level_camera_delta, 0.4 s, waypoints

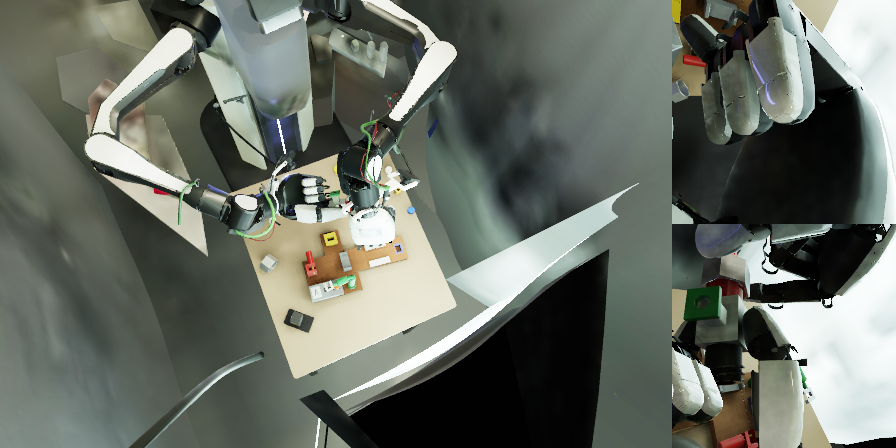R 5 1271 409, 79 36 -50, -10 -73 -68, 30, tips 43 101 66, 46 45 72, 22 75 5, 35 74 -9, 46 75 -28. L 61 1253 407, -51 76 40, 24 57 -79, 52, tips 37 -113 75, 39 -35 77, 22 -73 14, 36 -74 -2, 51 -73 -16. Camera 1452, 0 96 28, 100 0 0

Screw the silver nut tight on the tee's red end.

R503506490469500492485t500500500i500500500 L500507492531483501506t500501500i500499500
